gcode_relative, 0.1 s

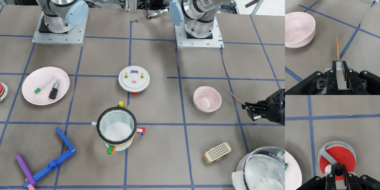R 434 -559 93, 0 1 -100, -2 -100 -1, 17. L 487 496 53, -59 -38 -72, -54 84 0, 16. Camera 876 14 801, -50 5 -86, 1 100 5

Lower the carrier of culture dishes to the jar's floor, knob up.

T1 G91 G1 X4.7 Y6.5 Z2.0 A0.0 B0.0 C2.2 S0.0
T2 G91 G1 X0.0 Y0.0 Z0.0 A0.0 B0.0 C0.0 S0.0
